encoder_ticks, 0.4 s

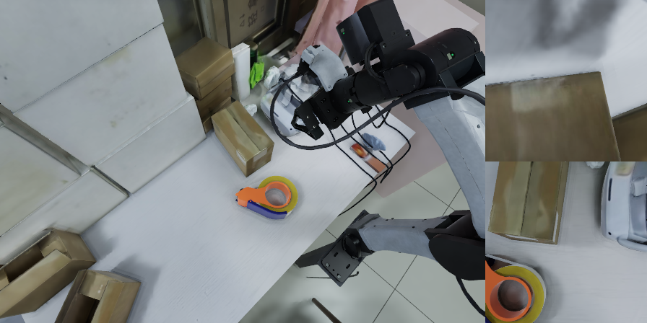R joints -13 77 99 -84 -7 -11, 276 -322 309, 49 1 -87, 0 -100 -1, 98. L joints 49 96 57 -56 39 -71, 250 406 70, 44 -46 -77, 82 56 14, 98. Camera 145 -5 750, 30 -28 -91, -69 -73 0
1902,2923,3175,1095,1968,1921,98,2608,3135,2695,1414,2497,1241,98

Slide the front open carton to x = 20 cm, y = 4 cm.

1902,2923,3175,1095,1968,1921,98,2611,3156,2662,1423,2546,1164,98
